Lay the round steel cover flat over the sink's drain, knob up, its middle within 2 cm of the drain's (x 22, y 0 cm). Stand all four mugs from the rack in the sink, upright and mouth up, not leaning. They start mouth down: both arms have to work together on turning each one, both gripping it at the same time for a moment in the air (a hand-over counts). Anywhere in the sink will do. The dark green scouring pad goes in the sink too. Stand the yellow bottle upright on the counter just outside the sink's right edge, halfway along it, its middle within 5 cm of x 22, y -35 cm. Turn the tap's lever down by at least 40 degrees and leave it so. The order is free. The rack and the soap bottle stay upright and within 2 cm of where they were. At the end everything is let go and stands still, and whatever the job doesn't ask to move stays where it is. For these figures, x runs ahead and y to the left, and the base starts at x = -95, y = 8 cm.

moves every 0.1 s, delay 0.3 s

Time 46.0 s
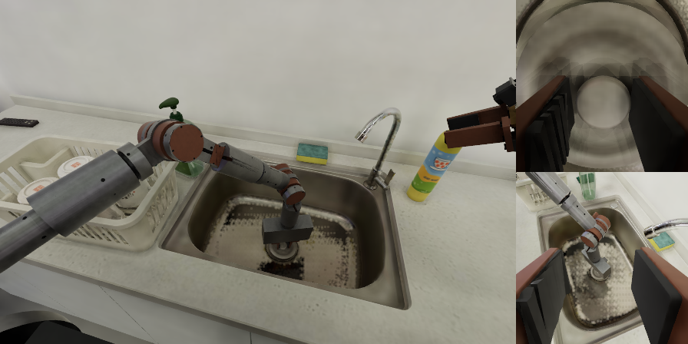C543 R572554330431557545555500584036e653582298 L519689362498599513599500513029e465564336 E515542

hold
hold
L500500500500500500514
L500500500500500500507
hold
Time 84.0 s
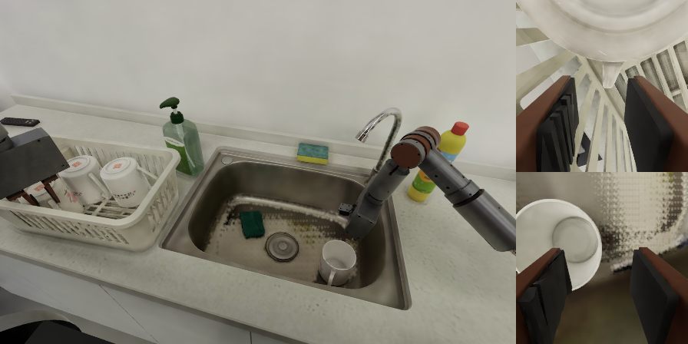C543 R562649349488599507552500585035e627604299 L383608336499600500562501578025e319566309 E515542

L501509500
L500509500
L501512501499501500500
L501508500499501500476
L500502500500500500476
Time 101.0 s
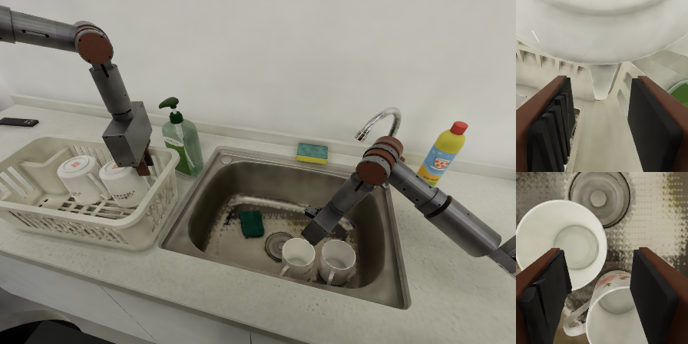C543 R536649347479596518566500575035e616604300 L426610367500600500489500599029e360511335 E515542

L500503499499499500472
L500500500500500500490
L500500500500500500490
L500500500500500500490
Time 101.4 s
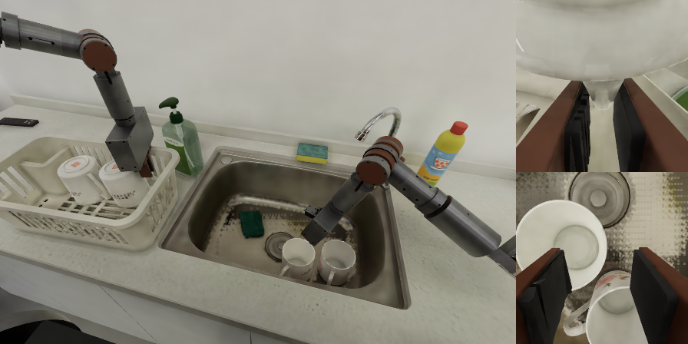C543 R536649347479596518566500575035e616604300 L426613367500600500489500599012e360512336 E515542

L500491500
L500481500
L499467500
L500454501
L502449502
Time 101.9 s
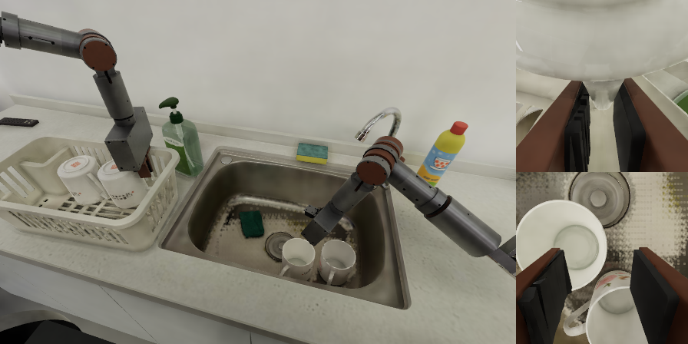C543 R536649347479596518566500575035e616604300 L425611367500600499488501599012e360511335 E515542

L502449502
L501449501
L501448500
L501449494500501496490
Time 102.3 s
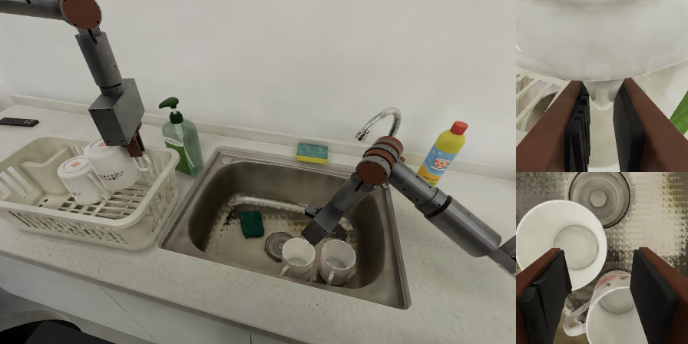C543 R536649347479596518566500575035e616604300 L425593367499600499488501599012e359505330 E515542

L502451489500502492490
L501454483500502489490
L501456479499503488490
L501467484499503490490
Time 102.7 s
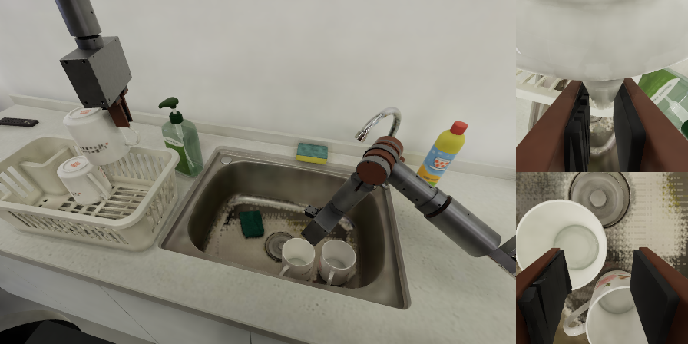C543 R536649347479596518566500575035e616604300 L425571365503600498489502599012e359500324 E515542

L501477489500501493490
L500489494500500497490
L500497499
hold
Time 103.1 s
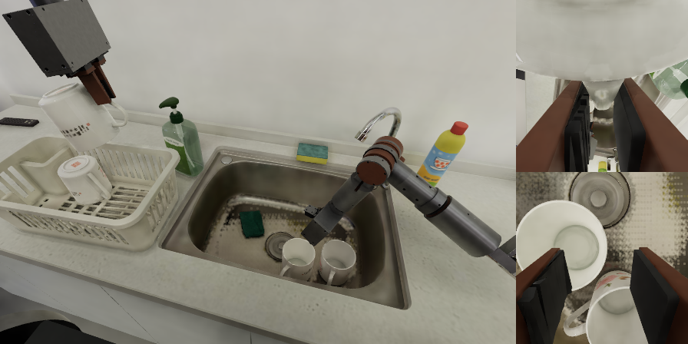C543 R536649347479596518566500575035e616604300 L426556358517598497493504600012e351501318 E515542

hold
L505501499499502498490e499502502
L518504495497508493490e500507509
L535507489494514487490e502514517
L548507483491518481490e503521525
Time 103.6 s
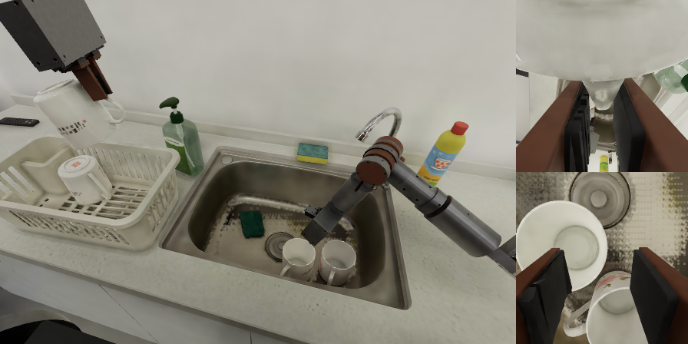C543 R536649347479596518566500575035e616604300 L426554357520598497494504600012e350502318 E515542

L555504479489521476490e503528529
L558497478488521470490e503534531
L557488480487518466490e501540530
L550479487487513463490e499544527
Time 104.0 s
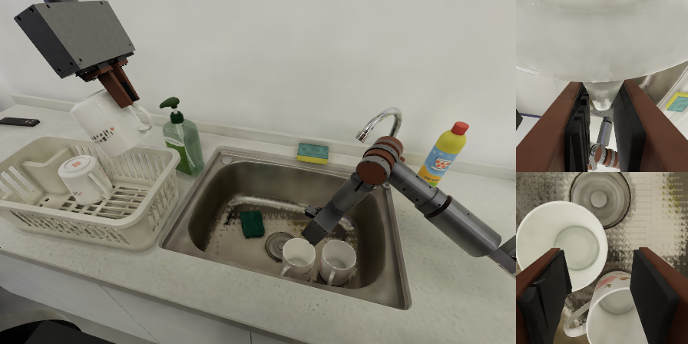C543 R536649347479596518566500575035e616604300 L443555352540590482519512597012e350508325 E515542

L542472498488507462490e496547522
L531468510489502463490e494547517
L520468521490497466490e492544512
L510472530490492471490e491541506
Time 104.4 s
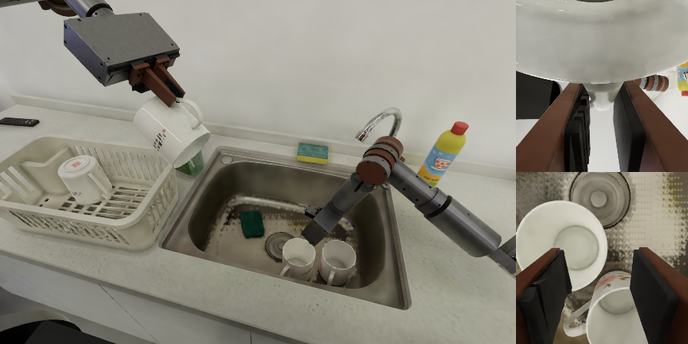C543 R536649347479596518566500575035e616604300 L467548346572554456548507588012e350525336 E515542

L502478535491490475490e490536502
L497485535493490481490e491528500
L496491528495491487490e493520499
L497496517497494493490e496512499
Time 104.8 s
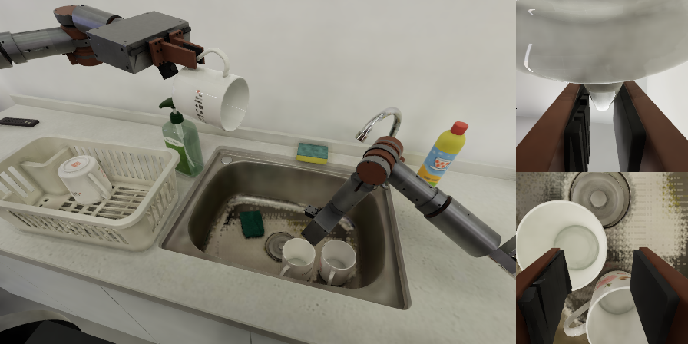C543 R536649347479596518566500575035e616604300 L475534356590508458542495590012e347542341 E515542

L498499506499498498490e498505500
hold
hold
hold
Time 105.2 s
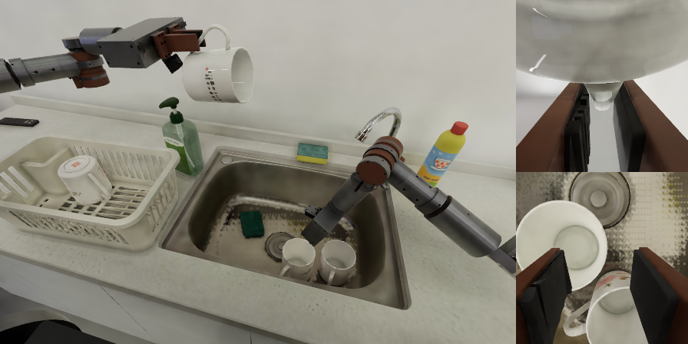C543 R536649347479596518566500575035e616604300 L474532366594491468531494595012e344551341 E515542

hold
R498498501e499500500
R493495502501502502500e497501500
R487491504503506505500e497502499
R481485506504509508500e495503499
R476480507504510511500e492505498
R472475509505512513500e490506498
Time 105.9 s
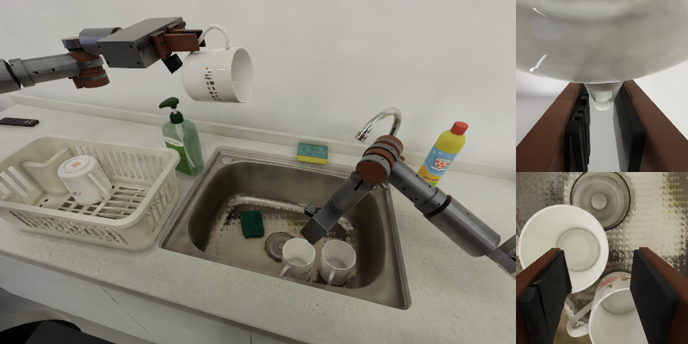C543 R535648348478596520569501573035e615605300 L473532366594490468531494595012e344551341 E515542

R470470509505514515500e489506498
R468464509505515518500e488506497
R467458510504517521500e487507497
R468453509503517523500e485507497
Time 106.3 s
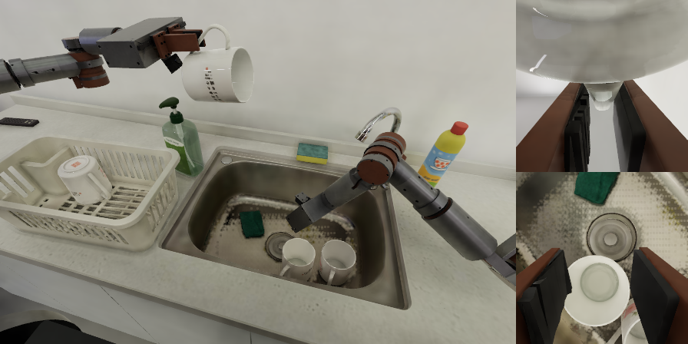C543 R524638351466589531580510560035e612607300 L473532366594490468531494595012e344551341 E515542

R470448508503516524500e485507496
R473445507502516526500e485507496
R477442506501516528500e485507495
R483441505500515528500e485507495
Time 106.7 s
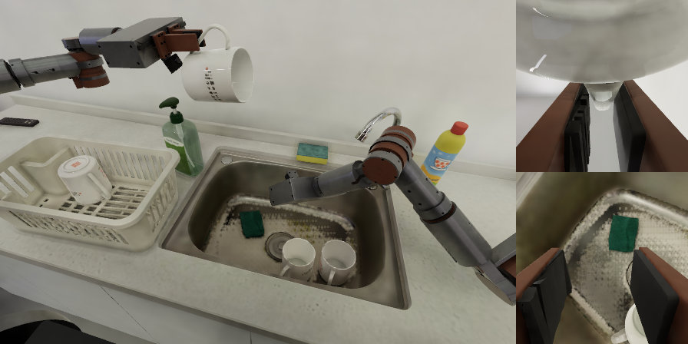C543 R510619355450573546585535539035e607609298 L473532366594490468531494595012e344551341 E515542

R487440504499514528500e485506495
R492441502499512528500e486505495
R496443501499510528500e487506495
R501447500499509526500e488505495
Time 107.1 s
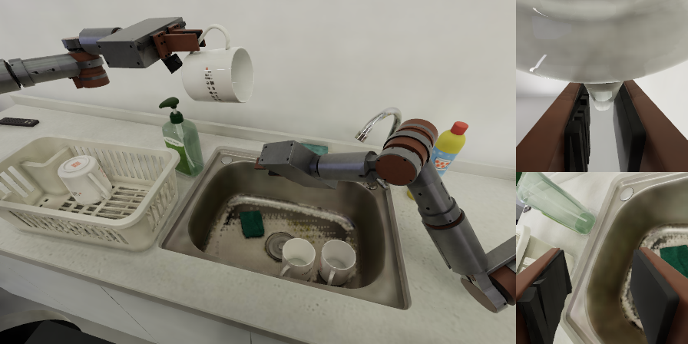C543 R501594358437549560571568519035e600612296 L473532366594490468531494595012e344551341 E515542

R504452499498508524500e489504496
R505457499498506522500e490503496
R507464499499505519500e491503496
R507471498499504515500e493503497
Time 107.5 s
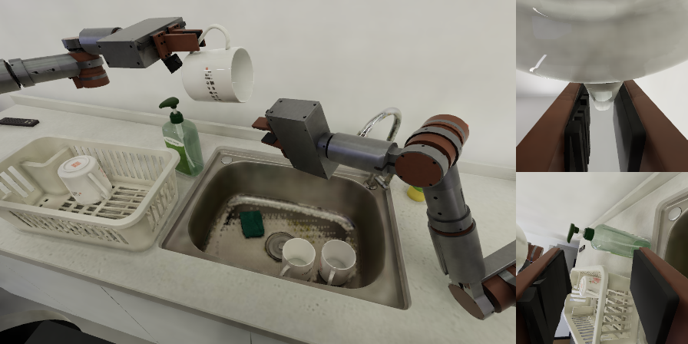C543 R500570359432524569540592507035e595614294 L473532366594490468531494595012e344551341 E515542

R505479498499502510500e495501498
R503488499500501506500e497501499
R501496500e499501499
hold
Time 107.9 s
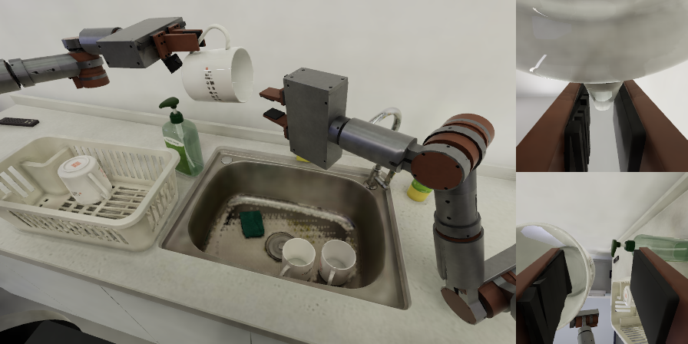C543 R503556358433509574515599502035e592615293 L473532366594490468531494595012e344551341 E515542

hold
hold
hold
R485502507499501499500e486496500
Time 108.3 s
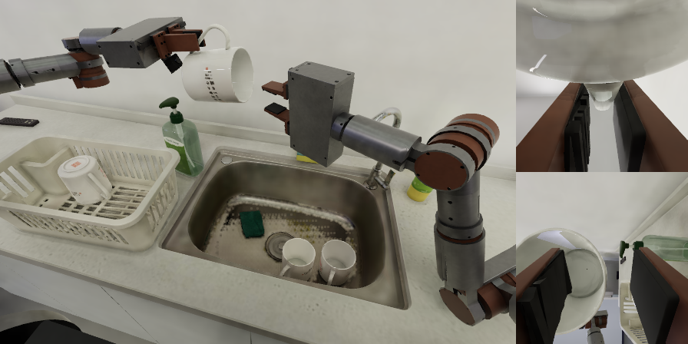C543 R503554358433506574512599503035e590615292 L473532366594490468531494595012e344551341 E515542

R454507517499503497500e462487498
R445507513499503496500e458485497
R469503502e478491498
R493499499
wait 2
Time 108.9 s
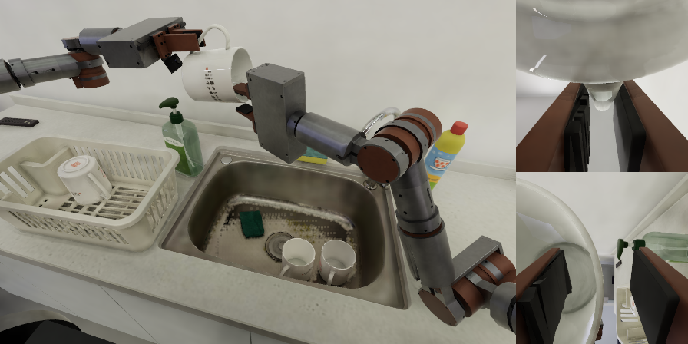C543 R488557363436510576516599501035e579612291 L473532366594490468531494595012e344551341 E515542

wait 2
R500500500500500500465
R500500500500500500465
R500500500500500500485
R500499500501500500487
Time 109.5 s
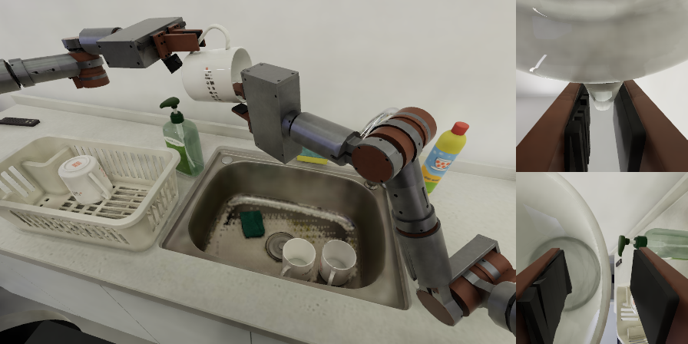C543 R487556362436509576515599501025e578611291 L473532366594491468531494595012e344551341 E515542

R500499500501500500487
R500500500500500500487
hold
hold
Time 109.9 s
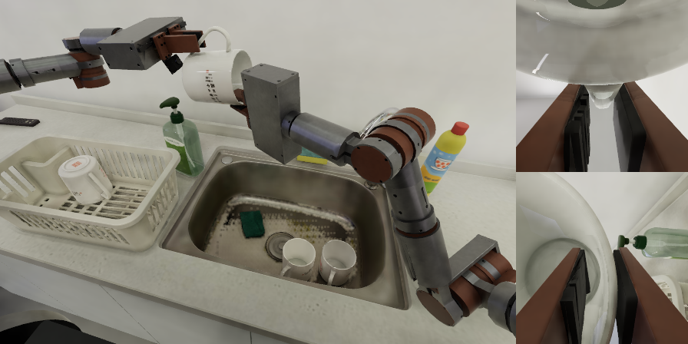C543 R487557363436510576515599500013e578611291 L474532365594491467532492594012e345551341 E515542

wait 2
L500500501498500500523
L500500501498500500523
R499499499501499499491 L499500501500500500511
R500499500500500500491
R500499501500500500491
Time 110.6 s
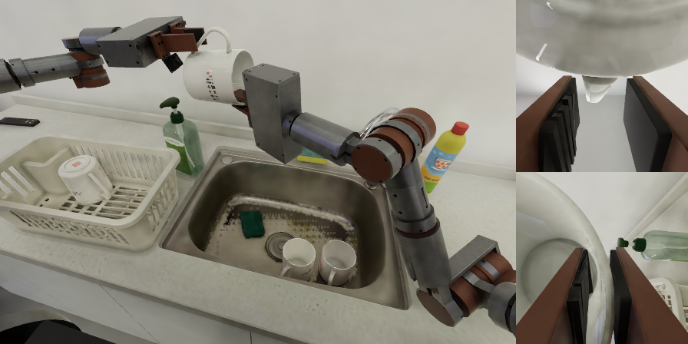C543 R488557363437510577516599501010e578611291 L473531366594490468531494595034e344551341 E515542

hold
L495492501
L490484503
L489482504
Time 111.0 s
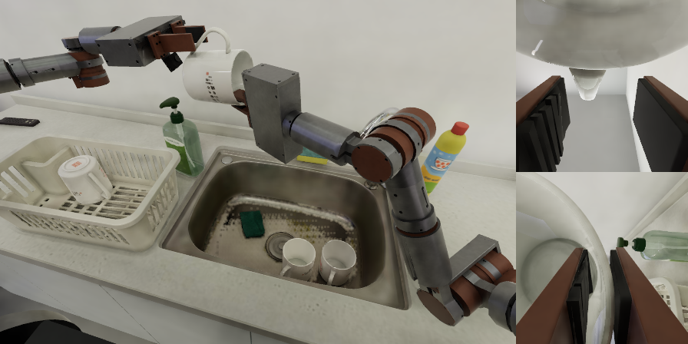C543 R487557363436510577516599501010e579611291 L473531366594490468532494595034e344551341 E515542

L489483503
L494490501
L498497500
hold
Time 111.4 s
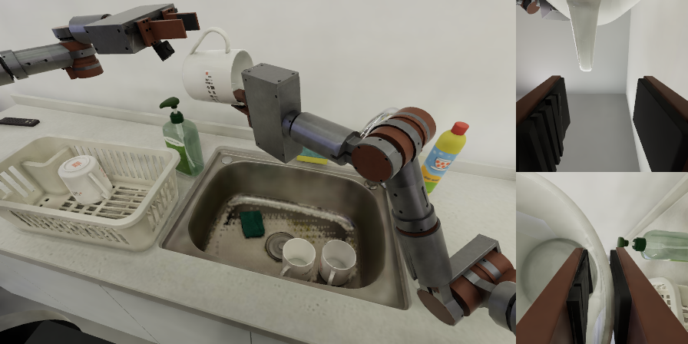C543 R487557363436510576516599501010e579611291 L470526367594490468532495595034e344549340 E515542

hold
R501507502500500498491e502501500
R502524507500500491491e507502501
R504548515499500483491e513503502
R510569521498500476491e519504503
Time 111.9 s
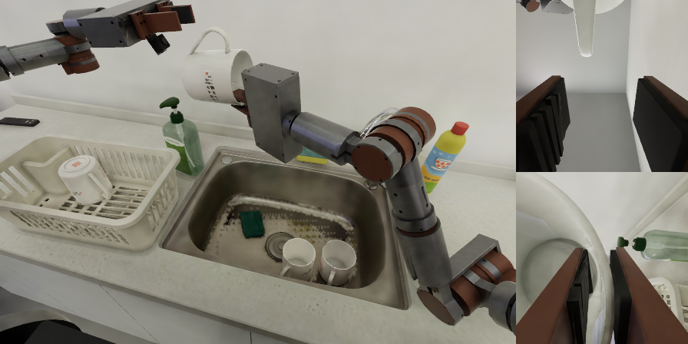C543 R487557363436510576517599501010e579611291 L468524367594489468532494595034e343549340 E515542

R519587523497499470491e524505503
R530600524495498466491e528505503
R543608523494497464491e532505503
R555611519493495463491e534504502
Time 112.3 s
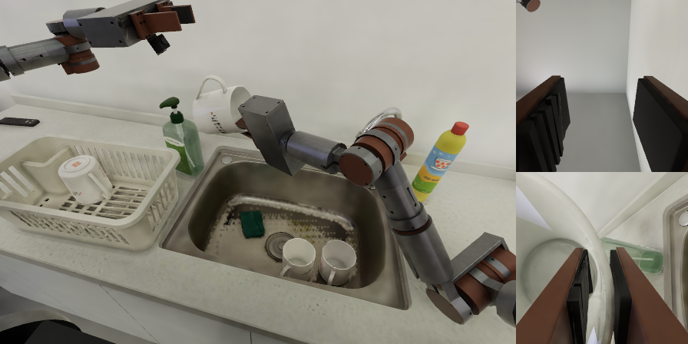C543 R490581370441529576545589501010e585613292 L468524367594489468532494595034e343549340 E515542

R566609514491494463491e534503502
R574602508489494465491e532502501
R577590502488494468491e530501500
R574576497488494473491e527501499
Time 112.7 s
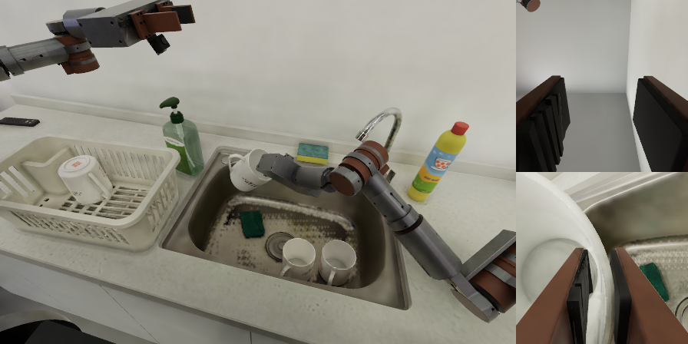C543 R510627378461562568585552500010e598615294 L468524367594489468532494595034e343549340 E515542

R565559495490495479491e524500499
R551542494492496485491e518500499
R531524496495498491491e510500499
R512509499498500497491e503500500
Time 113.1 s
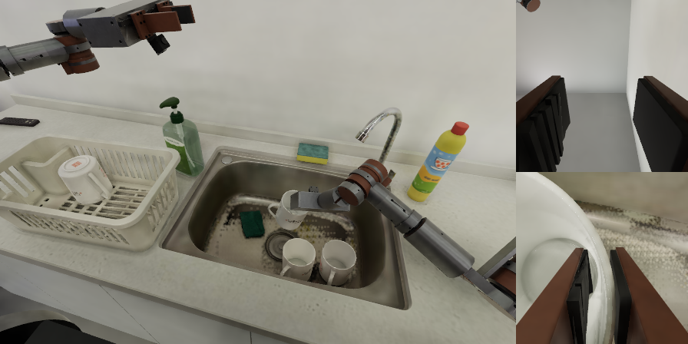C543 R541662379488583554599511505010e610615294 L468524367594489468532494595034e343549340 E515542

R501501499
R500500500
hold
hold
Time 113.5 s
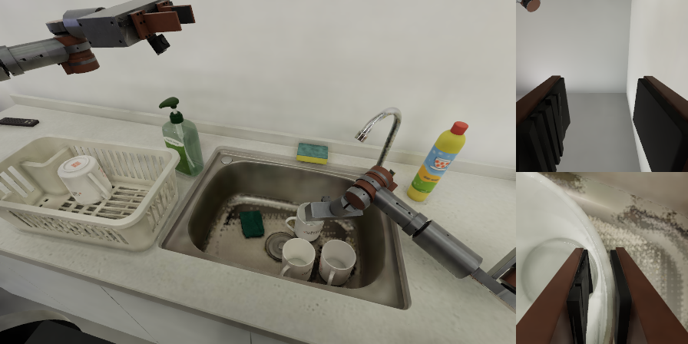C543 R552671378497587549600500507010e614615294 L468524367594489468532494595034e343549340 E515542

hold
hold
R500500500500500500521
R500500500500500500521
R500500500500500500510
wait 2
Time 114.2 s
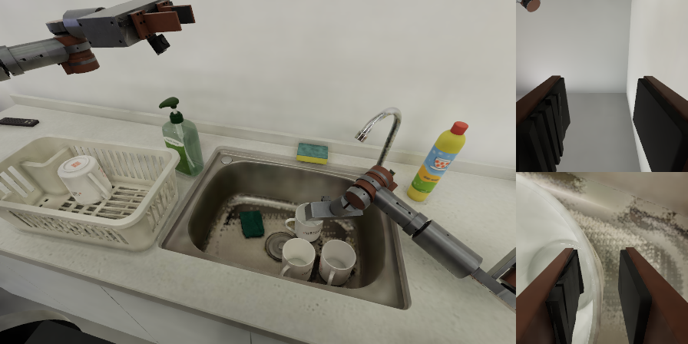C543 R552671378496587549600500507025e614615294 L468524367594489468532494595034e343549340 E515542

hold
R500488500
R500476500
R496461496501500500505
R493452491501500500505
R491460491
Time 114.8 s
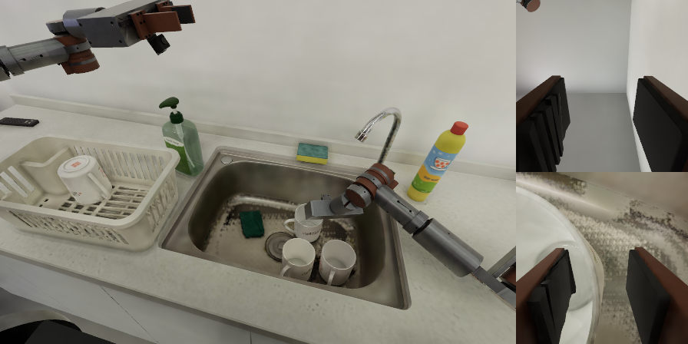C543 R551667378496587549600500508030e614614295 L468524367594489468532494595034e343549340 E515542

R491473491
R495488494
R498496499
hold
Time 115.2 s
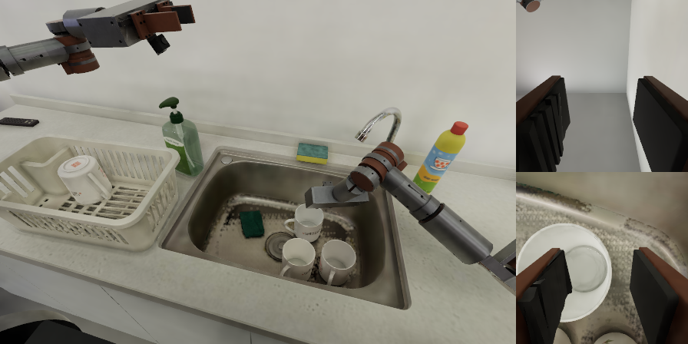C543 R549651375496587550600500507035e614609298 L468524367594489468532494595034e343549340 E515542

hold
L500501498e500499500
L499504493503502502500e499498499
L497509486506504505500e499496498
L496514481508505508500e497494497
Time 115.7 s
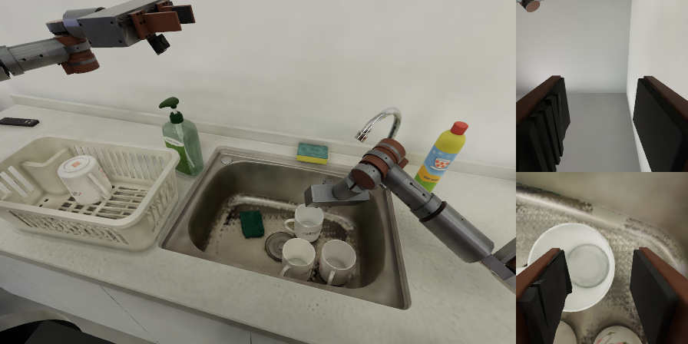C543 R548649374496586550600501507035e614608298 L468524367594490468532494595034e343549340 E515542

L493520477510506510500e496493495
L489526475511506512500e495492494
L485532474512507515500e494491493
L480536476514507517500e494491493
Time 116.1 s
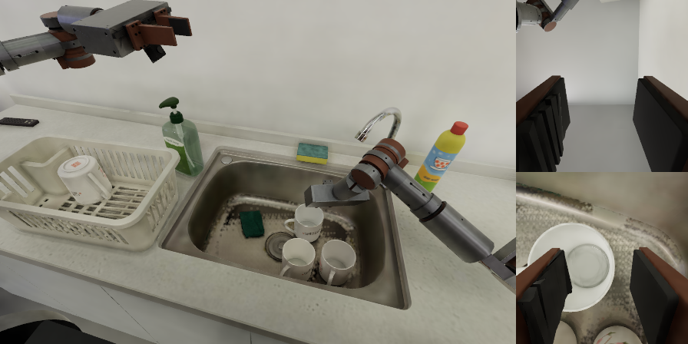C543 R548649374496586550600501507035e614608298 L467529360592502461539489592034e343547339 E515542

L475540481515506519500e494491492
L469543486515505521500e493490491
L464545492514504523500e493490491
L458544499514503524500e493491491
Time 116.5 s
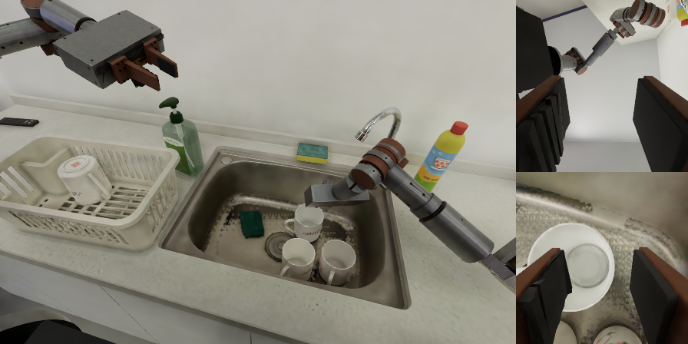C543 R548649374496586550600501507035e614608298 L460544349584532455552483584034e340543336 E515542

L454541505514501524500e493492490
L451537511514498524500e492493490
L448532515514497524500e492494490
L446526518513496524500e493495491
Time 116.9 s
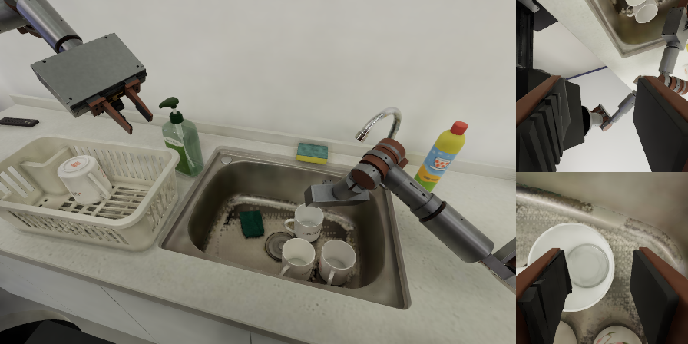C543 R548649374496586550600501507035e614608298 L443564346563567461562488577034e337539332 E515542

L447519519512494522500e494496491
L449513519511493520500e493497491
L452509518510492518500e494497492
L457505516509492516500e495498493
